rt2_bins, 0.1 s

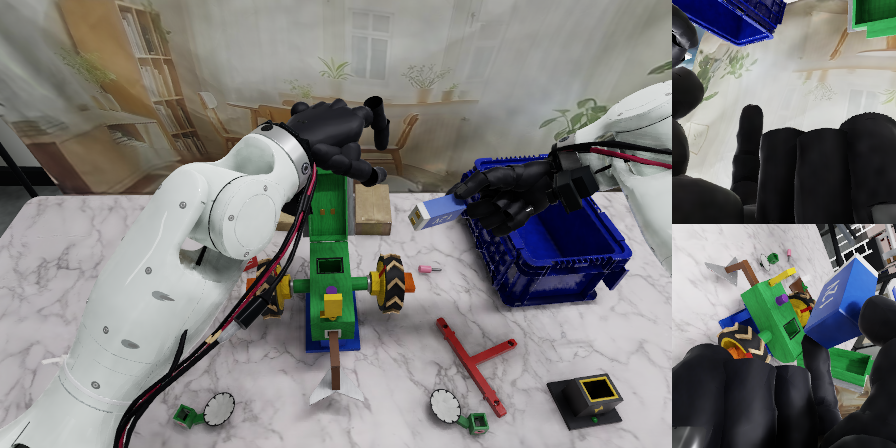R 487 -174 321, -26 96 13, -24 -20 95, 34, tips -19 -134 199, -8 -173 193, -30 -137 94, -13 -136 82, 2 -128 80. L 526 -67 367, 3 -75 -66, 98 -9 16, 38, tips -39 142 188, -27 181 184, -29 139 86, -18 136 76, 1 130 70. Camera 86 -10 715, 68 0 -73, -1 -100 0

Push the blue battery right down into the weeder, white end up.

0 132 132 128 139 133 125 184 128 128 128 128 128 128 128 128 128 128 128 128 128 128 128 128 128 128 128 128 128 143 128 128 128 128 128 128 128 128 128 128 128 128 128 128 128
